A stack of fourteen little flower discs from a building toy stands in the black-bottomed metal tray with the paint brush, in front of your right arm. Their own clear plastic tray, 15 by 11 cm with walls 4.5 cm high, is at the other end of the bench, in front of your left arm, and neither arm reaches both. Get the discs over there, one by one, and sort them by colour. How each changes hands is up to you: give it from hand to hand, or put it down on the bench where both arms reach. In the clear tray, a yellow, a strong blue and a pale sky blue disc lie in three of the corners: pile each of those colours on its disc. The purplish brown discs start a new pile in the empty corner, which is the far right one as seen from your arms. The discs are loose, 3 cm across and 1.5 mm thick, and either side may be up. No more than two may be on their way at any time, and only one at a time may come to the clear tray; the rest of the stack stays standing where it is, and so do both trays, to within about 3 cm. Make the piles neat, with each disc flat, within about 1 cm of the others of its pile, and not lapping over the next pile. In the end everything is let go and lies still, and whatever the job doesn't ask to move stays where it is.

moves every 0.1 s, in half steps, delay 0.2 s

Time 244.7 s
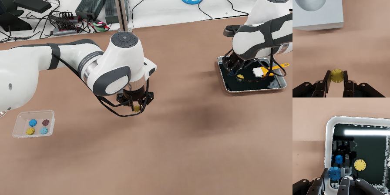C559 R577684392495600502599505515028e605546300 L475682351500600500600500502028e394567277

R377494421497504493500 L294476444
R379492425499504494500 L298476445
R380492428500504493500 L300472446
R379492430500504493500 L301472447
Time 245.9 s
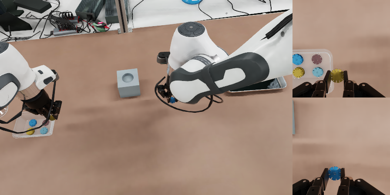C559 R511682358493600500599507514028e585547290 L393681341500600497600500502028e362538259

R397544465499504490500 L380530461
R427556480499504490500 L431552468
R450564492499504490500 L467562474
R476558504501506491500 L487556482
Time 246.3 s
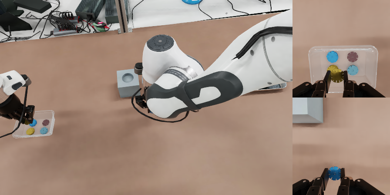C559 R493685349493600499599507514028e576552290 L371683338500600498600500503028e357536256

R491550511501506491500 L493548488
R497534512503504492500 L489530491
R499524513504504493500 L487518494
R500514512504504493500 L486504496
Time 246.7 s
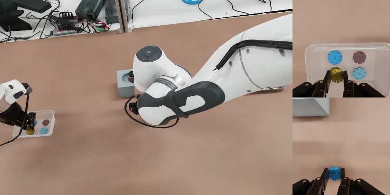C559 R488693347494600498599506514028e571558292 L370692336501600498600499503028e356539261

R502508511504504493500 L488496497
R502506511506502494500 L488492497
R504506509506502494500 L488490497
R504506509504502493500 L488490497
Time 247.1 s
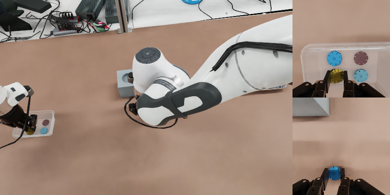C559 R487694347494600497599506513028e570560293 L369695336502600498600498502028e356540263

R504506509504502493500 L488492497
R502504508503502495500 L490492496
R502504504 L494492494
L498492492
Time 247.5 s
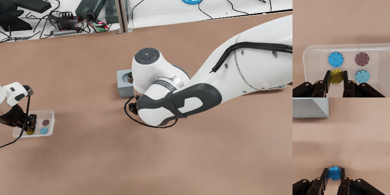C559 R488695348496600499599504513028e570560293 L368695336501600499600499501028e356540263

L499492490
L500492493
R503498499 L499494494
hold
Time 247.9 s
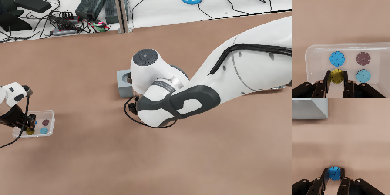C559 R488695349497600500599503513028e569561293 L368694335500600500600500502028e356539262

hold
hold
hold
hold
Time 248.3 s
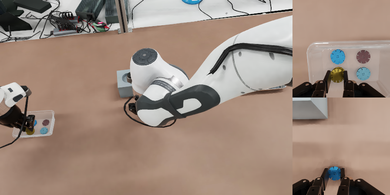C559 R488695349497600499599503513028e569561293 L368693335500600500600500502028e356539261

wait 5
R501504498 L500510500
R501510498 L501516498
R499510497 L502516497
R498510499 L502516497
R497508501500500500522 L503512499500500500514
R497504501502500501522 L502508501500500500506
R496492502502500501520 L502496501500500500506
R496482502502500501510 L502484501
